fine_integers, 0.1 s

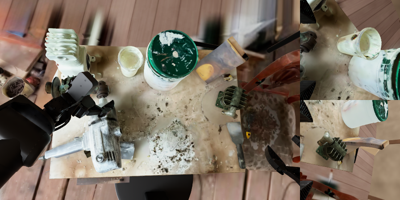R 258 -322 234, 77 25 -59, 29 -96 -3, 105. L 442 289 164, 45 -44 -78, -72 -69 -3, 105. Camera 288 199 859, 17 -12 -98, -1 -99 12
25777,-32164,23434,-26468,-3697,-13342,10520,44198,28862,16350,25305,-11035,9151,10520

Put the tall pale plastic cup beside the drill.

25777,-32164,23434,-26468,-3697,-13342,10520,47190,26677,16755,25050,-10198,10016,10516
